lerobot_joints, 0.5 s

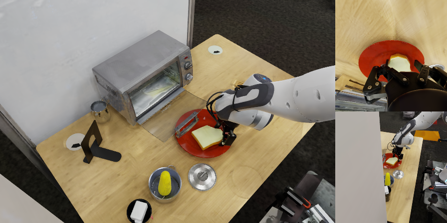R joints 27 19 -34 -134 52 148 -102, 527 -48 25, 15 23 -96, -78 62 3, 88. Camera 262 486 902, 46 -42 -78, -67 -74 0
{"j1.pos": 26.8, "j2.pos": 18.7, "j3.pos": -33.6, "j4.pos": -133.9, "j5.pos": 52.0, "j6.pos": 148.3, "j7.pos": -102.0, "grip.pos": 100}

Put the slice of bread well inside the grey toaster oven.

{"j1.pos": 26.8, "j2.pos": 19.6, "j3.pos": -33.3, "j4.pos": -133.5, "j5.pos": 52.5, "j6.pos": 150.1, "j7.pos": -101.8, "grip.pos": 95}
